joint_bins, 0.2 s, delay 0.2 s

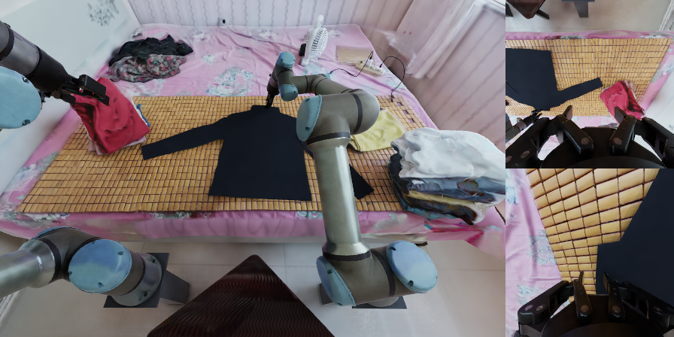R joints 98 -30 50 -130 -81 -70, 884 -76 31, 31 20 -93, -94 19 -27, 44. L joints 73 -127 112 -102 -83 -14, 367 442 415, 47 -1 -88, 1 100 0, 88. Camera -112 1 759, 59 1 -81, 0 -100 0

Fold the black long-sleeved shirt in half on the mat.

128 128 128 127 128 128 127 128 128 128 128 128 128 255
